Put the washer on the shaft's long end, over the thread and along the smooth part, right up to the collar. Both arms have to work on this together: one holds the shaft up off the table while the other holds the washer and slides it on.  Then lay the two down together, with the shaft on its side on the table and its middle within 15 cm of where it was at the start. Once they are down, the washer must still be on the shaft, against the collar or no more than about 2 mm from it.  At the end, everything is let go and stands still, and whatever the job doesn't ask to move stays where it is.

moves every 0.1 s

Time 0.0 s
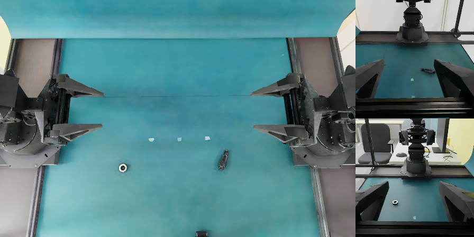C574 R542621292400495499499501600065 L460629294600504502502500400065

R496505498495499496500 L503504498496501503500
R491509496490498492500 L507508496492501507500
R483517491482498485500 L512517492484501513500
R478521487477498480500 L517519487478501517500
R477527484472500475500 L518522484474500521500
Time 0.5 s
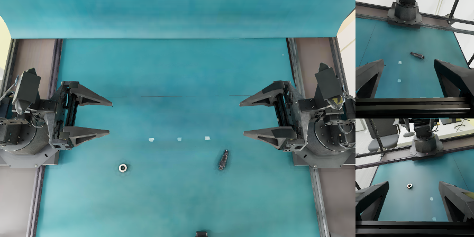C574 R537629289401516496500526597065 L463637291597523498503480402065

R477528483470502473500 L518524484473498523500
R480530483470506472500 L515525483473496524500
R482531482471509471500 L513525482474494525500
R486531483475512471500 L510524481477492525500
R489531484479513471500 L508524481480491525500
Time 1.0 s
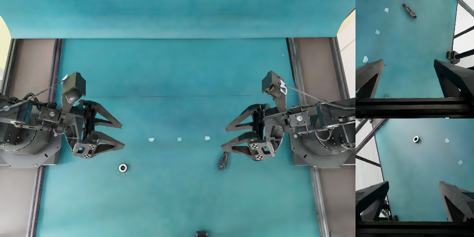C574 R530645282415552491529561574065 L467650284583555491525448418065

R493530486482516471500 L505524482482489525500
R495528486482519471500 L502524483483487526500
R499527486485522472500 L500523483485485526500
R500526487487525472500 L498522482486483526500
R503525488491527473500 L495521483489481527500
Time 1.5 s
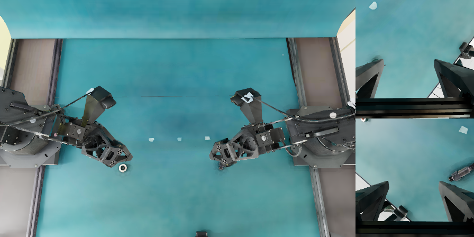C574 R530661276447584494577551537065 L467663277556582489565448445065

R505523489494528473500 L493520484491481527500
R508521490498529475500 L491518485494480526500
R510519491501530476500 L490517485495478526500
R511516492505531477500 L488515486499476525500
R512514493508532478500 L487514486501476525500
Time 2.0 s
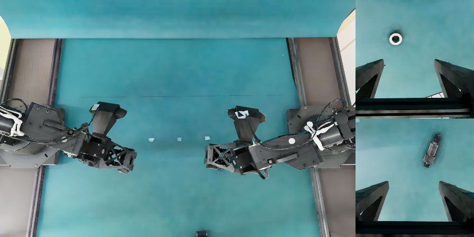C574 R535675272491599510598511484065 L461675270515599495597484482065

R510508495510527483500 L488509489503481520500
R508504495510521488500 L491505491503484516500
R503510498506511494500 L496510495502491508500
R500517499502503499500 L499519497501497503500
R498518501 L502519498
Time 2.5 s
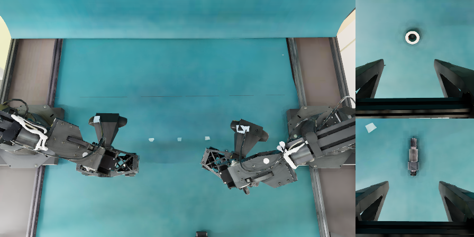C574 R538682270508598519592500461065 L458682268498600500600502499065

R499516501 L499519500
R501511502 L498512500
R501507502 L498508501
R501502502 L498504501
R501498502 L498500501
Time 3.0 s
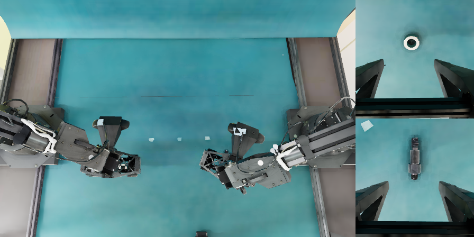C574 R538687270508598519592500462065 L459687267498600500600502499065

R502497502 L498499501
R501496502 L497498501
R501496502 L498498501
R501496502 L498498501
R501496502 L498498501
R501496502 L498498501
R501496502 L498498501
R501496502 L499497500
R500496501 L499497500
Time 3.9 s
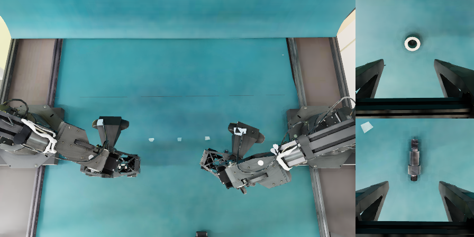C574 R538687270508598519592500462065 L458688268498600500600502499065

R500496500 L499498500
R500497500 L499498500
R500497500 L500497500
R500497500 L500497500
R500497500 L500497500
R500497500 L500497500
R500497500 L500497500
R499497500 L499498500
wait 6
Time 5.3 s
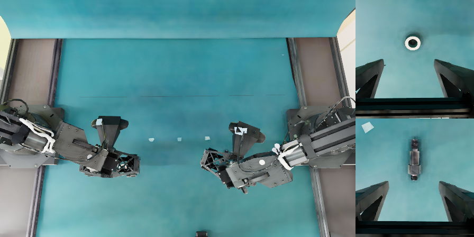C574 R538687270508598519592500462065 L458687268498600500600502499065

hold
R501505502500500500475 L502505501500500500480
R501510503500500500475 L503510503500500500480
R502518503500500500486 L504520504500499500489
R502526504 L504528505
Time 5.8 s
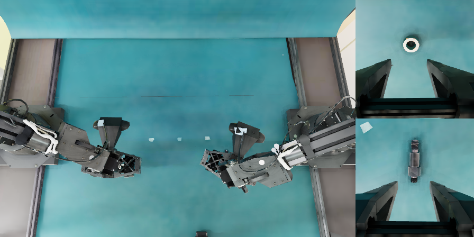C574 R538689270506598519593501462041 L459689267499600500600501499046

R502528504 L503529505
R502526503 L502527505
R502521503 L500521505
R502517502 L500516504
R501513502 L500512504
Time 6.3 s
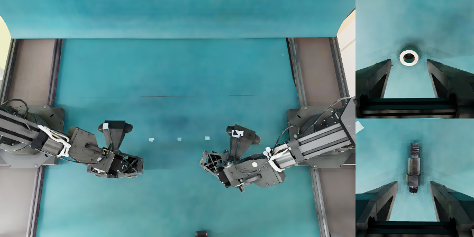C574 R538697271506598519593501463041 L459698268499600500600501499046

R501512502 L500510504
R502510502 L500508504
R502508503 L499508505
R502506503 L499507504
R502506503 L499505504
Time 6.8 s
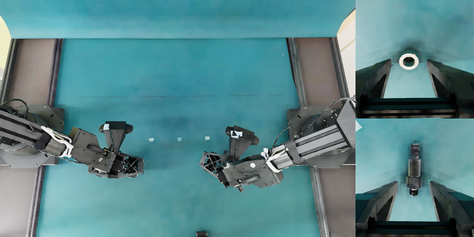C574 R538699271506598519593501463041 L459700268499600500600501499046

R502506502 L500504504
R502505502 L500504504
R502504502 L500504504
R502504502 L500504504
R502504502 L500504504
R502504502 L500504504
R502504502 L500504504
R501504502 L500504504
R501502501 L500504504
L500504504
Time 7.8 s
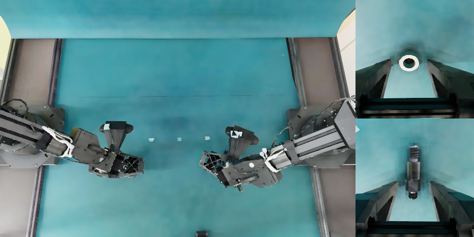C574 R539700271507598519593501462041 L459701268499600500600501499046

L500502503
L500501502
hold
hold
R499503501500500499460 L500502501500500500460
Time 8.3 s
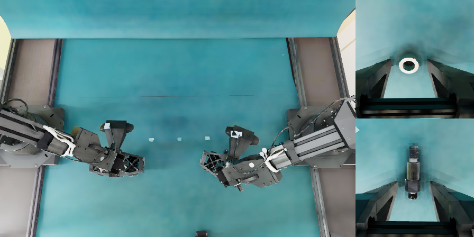C574 R539700271507598519593501462041 L459701269499600500600501500046

R499504500500501499460 L500503502500500500460
R498502499500501500474 L499503501500500500469
R498501499500500501482 L499502501500500500476
R498501499500500500482 L499502501500500500476
R498501500500500500482 L499502501500500500476
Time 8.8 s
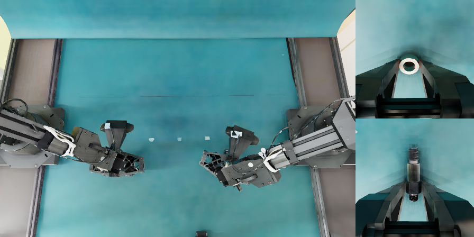C574 R539701271508598520592500461019 L459701269499600500600501500024

R495493501499495500490 L502493502499500497490
R493485502497489501490 L505484503498500493490
R487478503494479502490 L514477506495500483490
R482473504492473504490 L522474507493501474490
R478476505492468506490 L528475510493501468490
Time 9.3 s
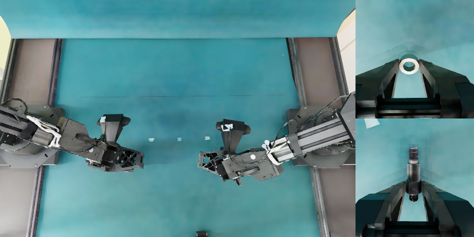C574 R537696273504599515599497489019 L464695271520598494598480499024

R476479506493466508490 L530477512494500466490
R475482507494464509490 L531476516496500464490
R476483508496464510490 L531474518498500464490
R477484510498465511490 L530470520500499464490
R478484511499465511490 L529467521501498464490
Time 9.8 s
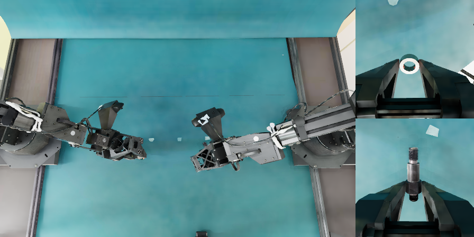C574 R527691277489599506589508544019 L477686278565575489575434499024

R478483512501465512490 L527464526502495463490
R479483513502465513490 L525462528503495463490
R479481514504465513490 L519467524504497470490
R478480516506466514490 L513474518504497477490
R478479516508467515490 L514487512503498487490
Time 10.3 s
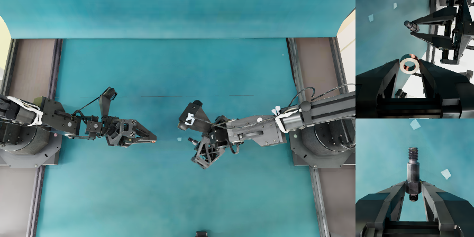C574 R520687284472596500549514586019 L485673288592540495540408500024

R479479517510468515490 L518497508502498494490
R481478518511469514490 L521502506501499498490
R482477518512470514490 L524499505501499497490
R485480514510478512490 L521497505501499497490
R487482510508485510490 L518497503
